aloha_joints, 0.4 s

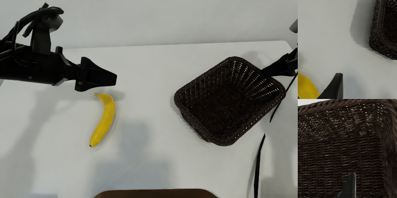R joints -24 103 -73 36 67 -71, 368 -323 140, 28 47 -84, 56 -79 -26, 63. L joints -7 75 -54 -52 58 46, 280 129 230, 31 -70 -64, -55 -68 48, 100. Camera 56 11 486, 54 3 -84, 0 -100 -3
[-0.115, 1.316, -0.951, -0.906, 1.005, 0.796, 1.00, -0.420, 1.806, -1.276, 0.635, 1.166, -1.238, 0.63]

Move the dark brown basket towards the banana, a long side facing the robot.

[-0.115, 1.316, -0.951, -0.906, 1.005, 0.796, 1.00, -0.458, 1.850, -1.317, 0.628, 1.162, -1.272, 0.63]
